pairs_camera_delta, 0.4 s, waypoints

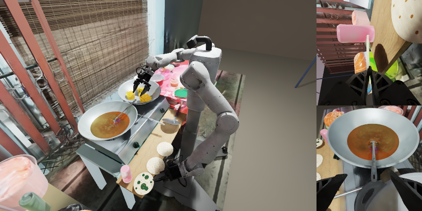R -158 -91 1080, -47 88 1, -73 -40 55, 82. L -31 425 822, -95 32 -2, 24 72 65, 3. Camera 1103, 0 -78 -62

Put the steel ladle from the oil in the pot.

R: position x=-2 y=+6 z=+25 rotation rx=+4.3 ry=+1.3 rz=-0.1 | L: position x=+0 y=+0 z=+0 rotation rx=+0.1 ry=-0.1 rz=-0.1 grip=-3
